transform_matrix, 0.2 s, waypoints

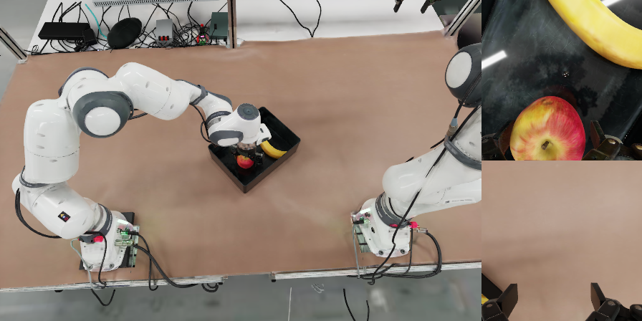R 579 -588 472, -5 2 -100, -6 -100 -1, 84. L 258 -23 30, -1 1 -100, -39 -92 0, 84. Camera -249 9 1076, 44 -1 -90, -4 -100 -1
right matrix: 0.997 -0.063 -0.049 0.579 -0.062 -0.998 0.018 -0.588 -0.050 -0.015 -0.999 0.472; gripper: 0.084
left matrix: 0.919 -0.394 -0.005 0.258 -0.394 -0.919 0.005 -0.023 -0.007 -0.003 -1.000 0.030; gripper: 0.084

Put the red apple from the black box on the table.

left matrix: 0.919 -0.395 -0.001 0.259 -0.395 -0.919 0.005 -0.020 -0.003 -0.005 -1.000 0.033
